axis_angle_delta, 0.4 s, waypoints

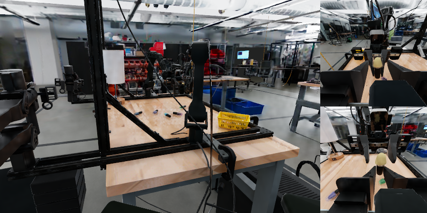R 132 -16 154, 2 98 -20, 100 -2 -1, 16. L 132 -10 184, -2 -99 -13, -100 2 0, 43. Camera -321 -1032 351, 27 92 -27, 96 -28 0

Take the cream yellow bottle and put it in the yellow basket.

right position: 0.0 -1.2 0.1; rotation: -0.65 0.18 -0.74 0.4; gripper: 0.0
left position: 0.1 0.5 0.1; rotation: -0.91 -0.41 0.01 0.2; gripper: 4.6
